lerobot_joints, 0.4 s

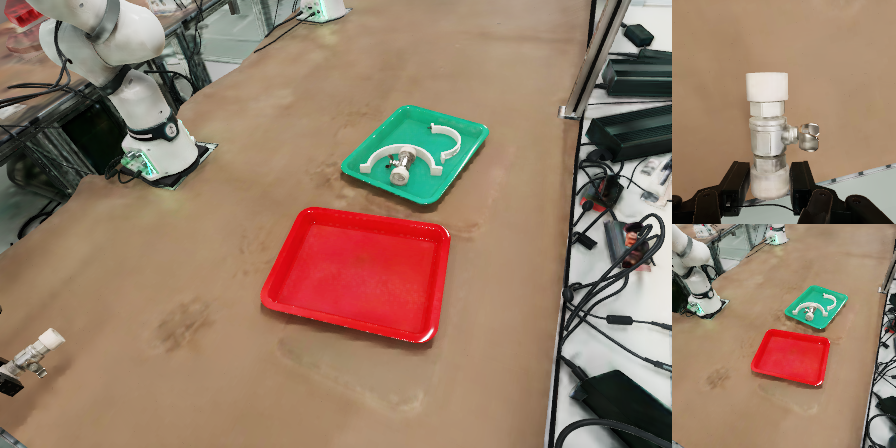R joints -64 26 -8 -111 5 138 -148, 196 -595 89, 0 0 -100, 96 -27 0, 33. Camera 838 -536 642, -35 56 -75, 90 41 -12
{"j1.pos": -63.9, "j2.pos": 25.7, "j3.pos": -8.1, "j4.pos": -111.4, "j5.pos": 4.5, "j6.pos": 138.4, "j7.pos": -147.7, "grip.pos": 52}

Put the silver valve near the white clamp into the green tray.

{"j1.pos": -56.3, "j2.pos": 11.7, "j3.pos": -7.3, "j4.pos": -127.7, "j5.pos": 0.6, "j6.pos": 140.8, "j7.pos": -137.9, "grip.pos": 0}
